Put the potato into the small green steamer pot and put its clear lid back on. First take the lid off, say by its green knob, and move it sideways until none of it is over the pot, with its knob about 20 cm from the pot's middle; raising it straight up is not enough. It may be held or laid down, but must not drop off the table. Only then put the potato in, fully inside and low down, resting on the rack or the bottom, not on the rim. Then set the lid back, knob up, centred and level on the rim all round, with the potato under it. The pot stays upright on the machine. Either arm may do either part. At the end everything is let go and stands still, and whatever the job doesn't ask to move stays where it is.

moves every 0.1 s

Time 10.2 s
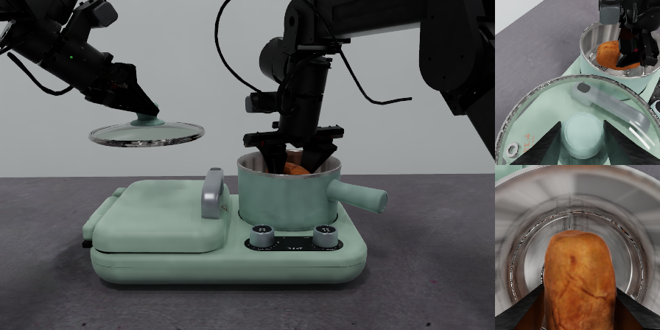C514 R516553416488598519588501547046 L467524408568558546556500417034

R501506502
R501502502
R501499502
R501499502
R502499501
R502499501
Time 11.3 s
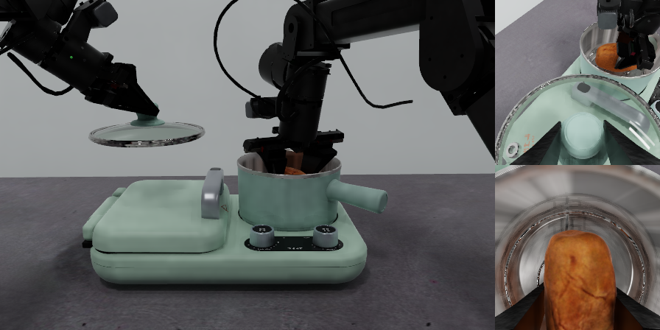C514 R517554416489597519589500546046 L467524408568558546556500417034

R500499500500500499517
R500499499500500499517
R500501499499500500513
R499502498
R499502499
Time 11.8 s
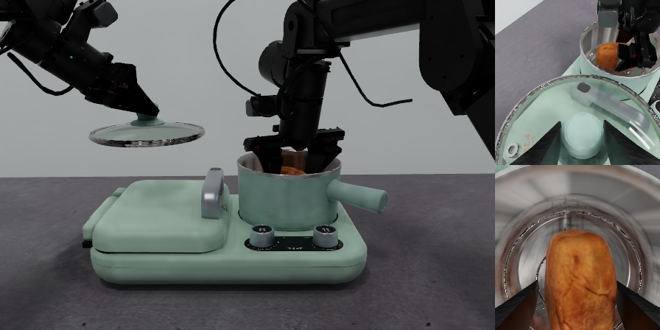C514 R517553416490597520589500546062 L467524408568558546556500417034

hold
hold
R501491496
R503479493
R509461485
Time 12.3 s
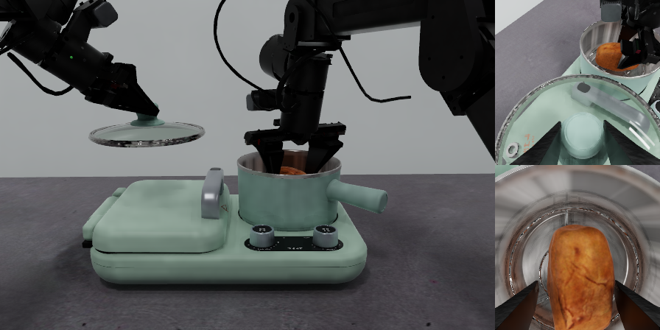C514 R518549415490598519589500546062 L467524408568558546556500417034

R513448478
R526452465 L511500502
R537465455 L521501504
R546479451500500500511 L538502508
R546488453502499500511 L547502511
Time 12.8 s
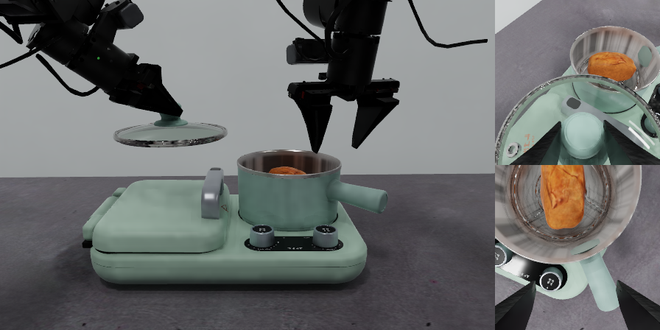C514 R533533395491598518589500545069 L477524410569558544554499416034

R543492456502499500514 L557502513
R540493460502499501508 L560502515
R531494468502499501512 L560502516
R523495476502498501509 L559503516501497501490
R510497488501498501505 L551505514
